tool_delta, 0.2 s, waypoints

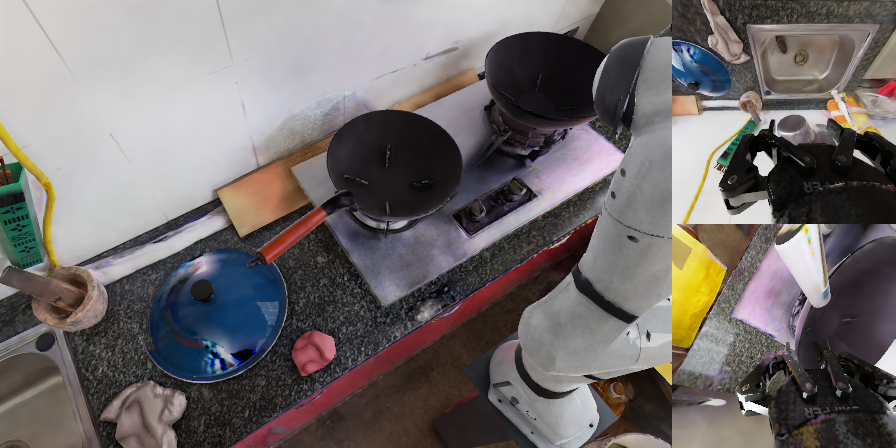R 641 736 774, -29 95 14, -88 -32 34, 43. L -611 559 -28, -25 88 41, -85 0 -53, 88. Camera 971, 0 87 49, 100 0 0

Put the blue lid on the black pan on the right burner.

R504498465501501501499
